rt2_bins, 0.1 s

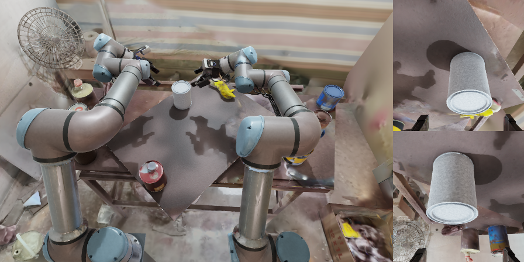R 753 45 260, 13 80 -58, -99 16 -1, 87. L 752 215 256, 11 -70 -71, 99 16 -1, 87. Camera -122 34 1061, 57 -1 -82, 2 -100 3

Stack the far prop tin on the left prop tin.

0 129 127 127 128 128 128 0 129 127 128 128 127 128 0
